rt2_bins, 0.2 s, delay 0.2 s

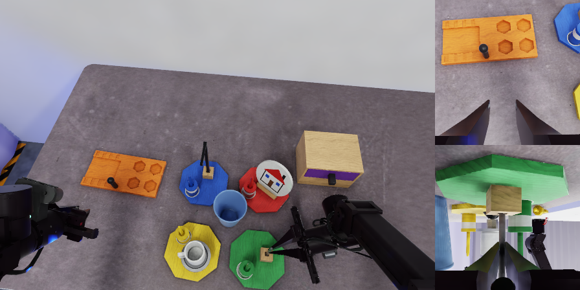R 292 -117 74, -25 87 -43, -96 -27 1, 6. L 296 314 199, 57 -8 -82, -14 -99 0, 25. Camera 152 -4 782, 51 7 -86, 12 -99 -1

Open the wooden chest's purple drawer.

0 128 128 128 128 128 128 192 128 128 128 128 128 128 183
